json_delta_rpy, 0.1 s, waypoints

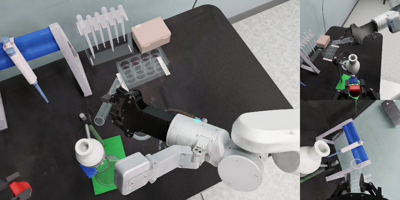R 452 11 323, 74 62 -25, 54 -33 78, 17. L 361 185 370, 30 -81 -50, -94 -34 0, 23. Camera 259 12 765, 36 -16 -92, -40 -91 0

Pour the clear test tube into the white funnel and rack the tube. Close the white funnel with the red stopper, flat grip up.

{"right": {"position": {"x": 47.0, "y": -50.6, "z": -21.4}, "rotation": {"roll": 10.4, "pitch": 14.7, "yaw": -1.6}, "grip": 0.00}, "left": {"position": {"x": -0.1, "y": 0.0, "z": -0.5}, "rotation": {"roll": -0.2, "pitch": -0.4, "yaw": -0.4}, "grip": 0.00}}
